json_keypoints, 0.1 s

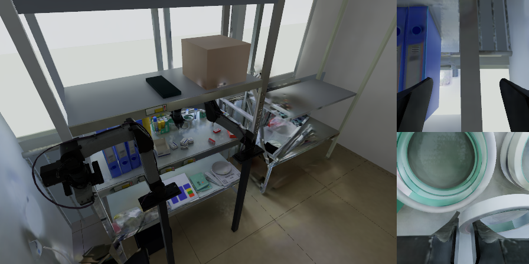R 493 -60 29, 42 -16 -89, -9 -99 13, 13. L 112 597 233, 48 2 -87, 1 100 2, 87. Camera -678 503 901, 69 -43 -58, -53 -85 0
{"right": {"points": [443.1, -41.3, 136.7, 494.8, -43.7, 27.2, 491.7, -76.6, 31.5]}, "left": {"points": [54.1, 595.3, 337.8, 112.7, 650.7, 234.1, 111.9, 543.7, 231.7]}}

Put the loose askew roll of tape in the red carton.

{"right": {"points": [424.9, -38.5, 165.1, 477.8, -53.5, 58.0, 476.2, -73.1, 61.8]}, "left": {"points": [54.1, 595.2, 338.0, 112.8, 650.6, 234.3, 111.9, 543.6, 231.9]}}
